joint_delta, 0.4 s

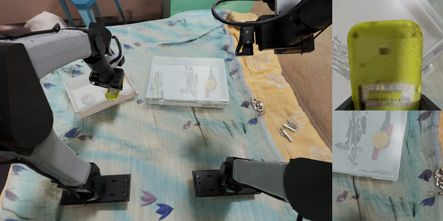R joints -12 76 98 -84 -5 -12, 273 -251 346, 47 0 -88, 2 -100 1, 98. L joints -6 100 71 -50 0 8, 355 172 118, 20 -3 -98, -23 -97 -2, 46. Camera -34 -3 603, 49 -4 -87, -5 -100 1

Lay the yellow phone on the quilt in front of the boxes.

L420411430497538655454
